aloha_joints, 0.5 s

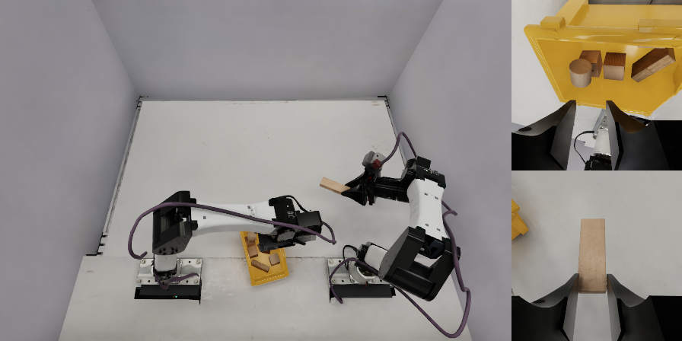R joints -28 67 46 -67 -66 -80, 215 -259 170, 42 81 -41, 87 -48 -7, 30. L joints -81 107 86 -70 -11 2, 81 14 114, 19 7 -98, -96 -17 -20, 35. Camera -169 29 963, 50 0 -87, 0 -100 0
[-1.406, 1.866, 1.500, -1.225, -0.184, 0.040, 0.38, -0.489, 1.177, 0.809, -1.170, -1.153, -1.398, 0.33]

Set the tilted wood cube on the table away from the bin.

[-1.388, 1.870, 1.459, -1.223, -0.181, 0.061, 0.38, -0.489, 1.173, 0.809, -1.170, -1.153, -1.391, 0.00]
